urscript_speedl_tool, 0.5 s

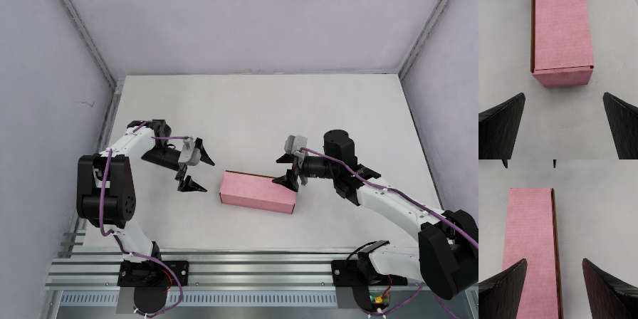R 78 796 419, -92 31 25, 24 -8 97, 59. L -126 834 426, 90 39 -17, -22 8 -97, 84. Camera 946, -3 87 50, 100 4 0

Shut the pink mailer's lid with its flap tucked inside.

speedl(in_tool([0.046, 0.014, -0.065, 0.00, -0.02, 0.01]), a=5) # right
rq_move(11) # right
speedl(in_tool([0.011, 0.006, -0.027, 0.15, -0.07, -0.19]), a=5) # left
rq_move(1) # left
